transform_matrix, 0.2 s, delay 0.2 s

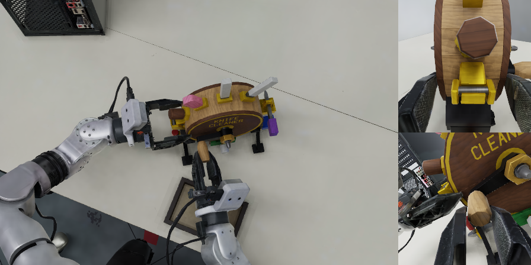R 305 34 122, 85 53 -1, 46 -73 -50, 19. L 357 97 129, 53 -85 -2, -85 -53 0, 62. Camera 105 -38 942, 28 11 -95, 37 -93 0
right matrix: 0.275 0.458 0.845 0.305 -0.423 -0.732 0.534 0.034 0.863 -0.505 -0.007 0.122; gripper: 0.019
left matrix: 0.016 -0.849 0.529 0.357 -0.019 -0.529 -0.849 0.097 1.000 0.003 -0.025 0.129; gripper: 0.062

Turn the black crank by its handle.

right matrix: 0.270 0.455 0.849 0.312 -0.428 -0.733 0.529 0.023 0.863 -0.506 -0.003 0.164; gripper: 0.000
left matrix: 0.007 -0.854 0.520 0.355 -0.015 -0.520 -0.854 0.096 1.000 -0.002 -0.017 0.131; gripper: 0.021
